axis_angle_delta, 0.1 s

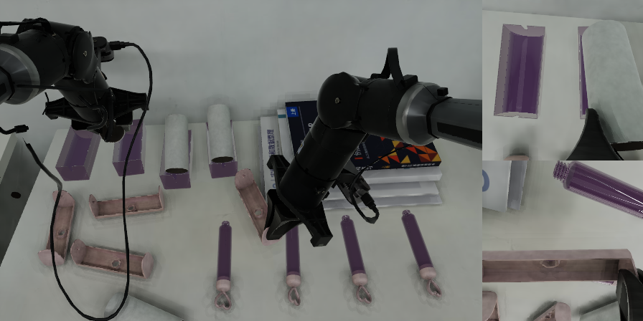R 321 -1 75, -15 39 -91, -94 -34 1, 1. L 504 257 123, 42 5 -91, 10 -99 -1, 38. Camera 12 29 565, 67 3 -74, -1 -100 -4

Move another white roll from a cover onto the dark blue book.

right position: 0.0 0.0 0.7; rotation: -0.52 -0.21 0.83 0.5; gripper: 0.0
left position: -0.3 -0.2 0.0; rotation: -0.56 0.80 -0.20 1.1; gripper: 3.2
